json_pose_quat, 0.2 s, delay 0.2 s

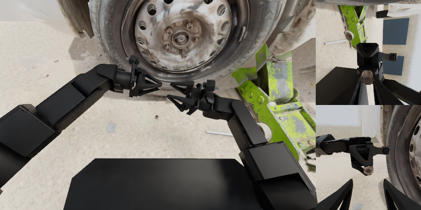R 503 -24 369, 25 94 25, 97 -26 0, 49. L 514 26 383, 1 -97 -26, -7 -26 96, 19. Base. Camera 220 25 761, 50 0 -87, 0 -100 0
{"right": {"position": [0.503, -0.024, 0.369], "rotation": [0.480, -0.486, -0.374, -0.627], "gripper": 0.049}, "left": {"position": [0.514, 0.026, 0.383], "rotation": [0.609, 0.792, -0.025, 0.025], "gripper": 0.019}, "base": [0.000, 0.000, 0.000]}

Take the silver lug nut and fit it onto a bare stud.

{"right": {"position": [0.511, 0.007, 0.378], "rotation": [0.483, -0.482, -0.373, -0.629], "gripper": 0.050}, "left": {"rotation": [0.608, 0.793, -0.026, 0.024], "gripper": 0.007}}
